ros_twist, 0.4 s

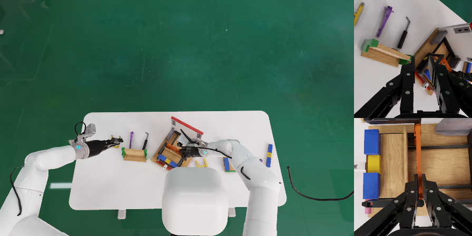R 558 -14 104, 26 47 -85, 87 -49 0, 6. L 538 298 257, 50 -42 -76, 27 -76 60, 20. Camera 75 8 1393, 47 1 -88, 4 -100 1

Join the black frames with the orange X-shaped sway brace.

right_twist: {linear: {x: 0.022, y: -0.011, z: 0.000}, angular: {x: -0.01, y: 0.00, z: 0.02}}
right_gripper: {position: 0.000}
left_twist: {linear: {x: 0.000, y: 0.000, z: 0.000}, angular: {x: 0.00, y: 0.00, z: 0.00}}
left_gripper: {position: 0.021}
